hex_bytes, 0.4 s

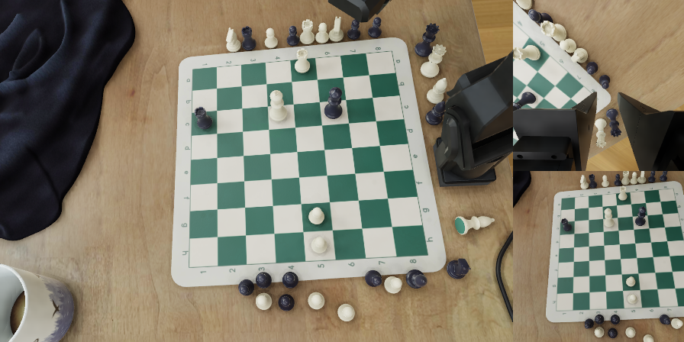R 128 491 429, 0 100 0, 68 0 73, 25. Camera 563, -10 93 35, 99 10 0

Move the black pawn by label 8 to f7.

8107FA8B7800800800B53
